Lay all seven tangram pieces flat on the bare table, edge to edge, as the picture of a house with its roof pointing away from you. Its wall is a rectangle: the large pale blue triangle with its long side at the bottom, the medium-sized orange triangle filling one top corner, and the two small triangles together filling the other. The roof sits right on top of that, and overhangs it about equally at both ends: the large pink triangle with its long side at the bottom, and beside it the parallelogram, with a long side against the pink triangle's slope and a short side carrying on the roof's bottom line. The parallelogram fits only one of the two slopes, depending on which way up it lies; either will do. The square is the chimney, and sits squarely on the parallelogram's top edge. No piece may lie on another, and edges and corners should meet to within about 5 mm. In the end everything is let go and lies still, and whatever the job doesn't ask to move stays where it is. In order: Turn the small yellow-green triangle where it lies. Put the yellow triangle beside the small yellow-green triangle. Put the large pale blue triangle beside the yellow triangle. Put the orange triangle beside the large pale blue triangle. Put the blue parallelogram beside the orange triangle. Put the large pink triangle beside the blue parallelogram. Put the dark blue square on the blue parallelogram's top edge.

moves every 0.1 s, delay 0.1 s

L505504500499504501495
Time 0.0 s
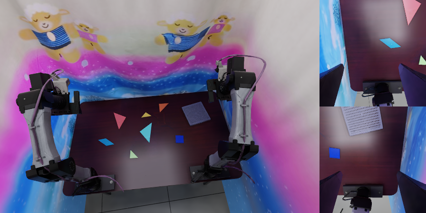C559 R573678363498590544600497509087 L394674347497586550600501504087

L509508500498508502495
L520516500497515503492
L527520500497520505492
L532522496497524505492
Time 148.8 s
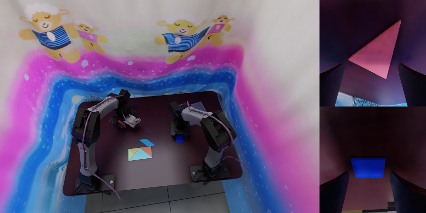C559 R531753343502600498600498498065 L434748381500600500444499417086

L503500500
L503500500
L503500500
L503500500
L503500500
L503500500
L503500500
L502500501
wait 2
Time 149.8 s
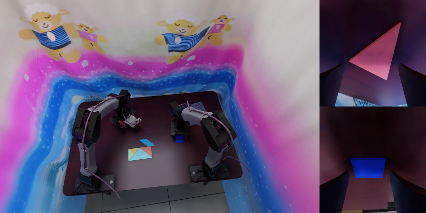C559 R531753343502600498600498498065 L435748380500600499444500417086

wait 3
L500502502
L501504502
L501504502
L500504501500501500495
L500504500500501500495
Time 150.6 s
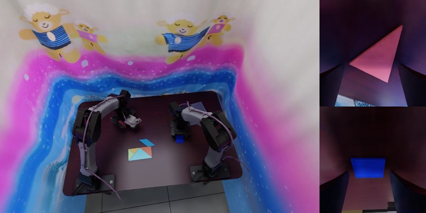C559 R531753343502600498600498498065 L435750381501600499444499417085

L500504500500501500494
L500503500
L500503499
L500502499
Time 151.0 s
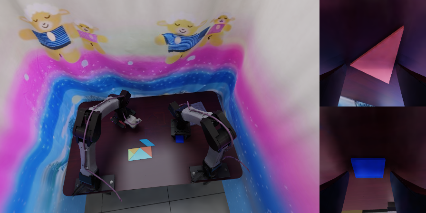C559 R531753343502600498600498498065 L435750381501600499443500418078

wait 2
L500501499500500500495
L500501499500500500495
L500501499500500500492
L499501499500500500492
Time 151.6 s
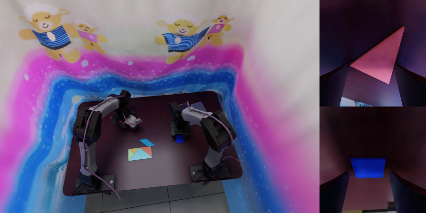C559 R531753343502600498600498498065 L435750381501600499443500418072

L499501499500500500492
L499501498500500500492
L499501498500500500495
L499501498500500500495
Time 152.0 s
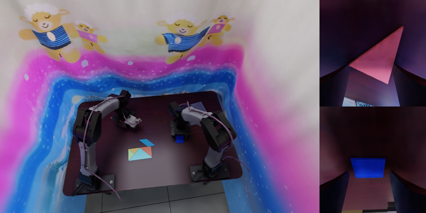C559 R531753343502600498600498498065 L436750381501600499443500418067

L501483504505500499506
L504465511510500497500
L508462497507497498500
L511461483502494499500
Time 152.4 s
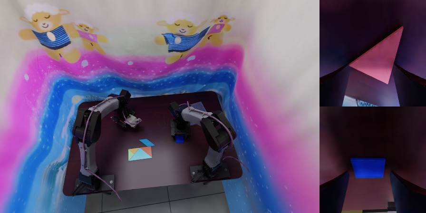C559 R531753343502600498600498498065 L436748382502600502443502418067

L516470470499490500500
L518478466498487500500
L519482463498485500500
L511484472499487500500
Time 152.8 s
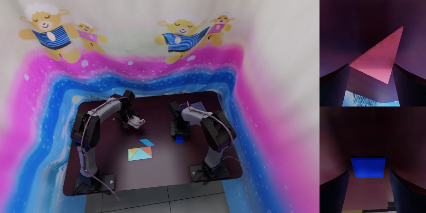C559 R531753343502600498600498498065 L442742373501600499447500415067

L512485472500485500500
L513485468500484500500
L517485461500483500500
L518486459501482500500
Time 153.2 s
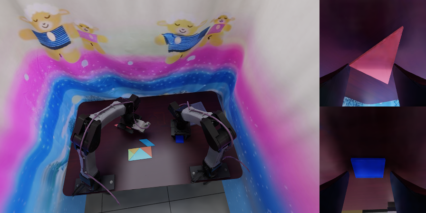C559 R531753343502600498600498498065 L448741363500600497456497410067

L517487459501481500500
L514489465502481500500
L511493470502479499500
L508496473502477499500
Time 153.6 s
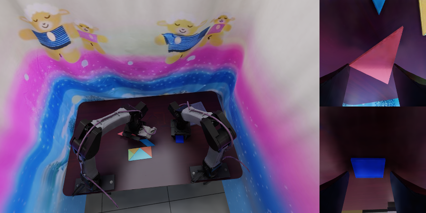C559 R531753343502600498600498498065 L454740350499600496468496405067

L506503481502477499500
L505507487503478499500
L502506492502482499500
L500506493501483500500
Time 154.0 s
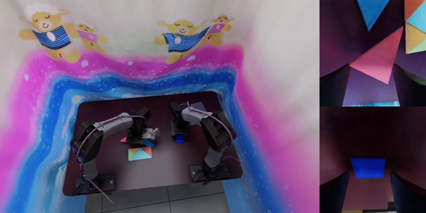C559 R531753343502600498600498498065 L456743344500600497486497401067

L501506495501484500500
L501507494501486500500
L500508494500488501500
L499509494499489501500
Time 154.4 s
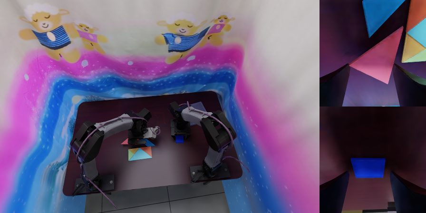C559 R531753343502600498600498498065 L457745343501600499499499400067

L499509495499489501500
L499507495499491501500
L499506496500493501500
L499505497500495501500
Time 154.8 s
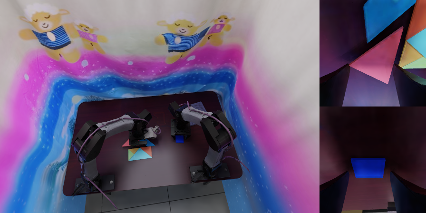C559 R531753343502600498600498498065 L457748342501600498507498400067

L498504497500497501500
L498502498
L498501498
L498501499
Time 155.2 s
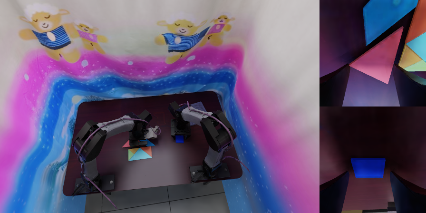C559 R531753343502600498600498498065 L457749341501600499509499400067

L498501499
L498501499
L498501499
L498501499
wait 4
